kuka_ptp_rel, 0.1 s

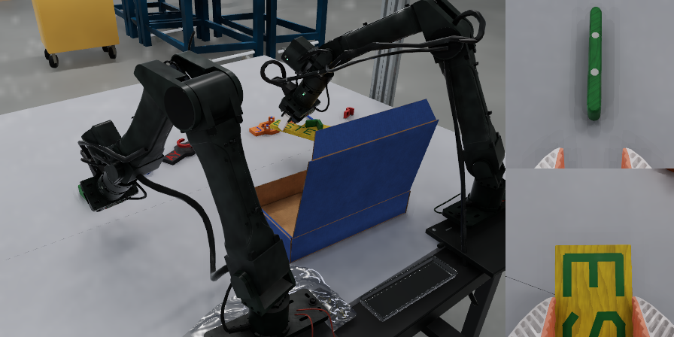R joints 23 116 87 -30 0 1, 468 -105 103, 46 18 -87, 36 -93 0, 40. L joints 18 114 58 13 5 5, 477 400 54, 73 11 -68, 14 -99 -1, 31. Camera -404 589 625, 71 -48 -51, -56 -83 0

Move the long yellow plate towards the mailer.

R: PTP_REL {A1 0.96, A2 1.23, A3 1.79, A4 -0.71, A5 -0.03, A6 -0.15}
R: GRIP(28.8)
L: PTP_REL {A1 -0.05, A2 -0.03, A3 0.04, A4 -0.07, A5 -0.01, A6 -0.02}
L: GRIP(31.6)
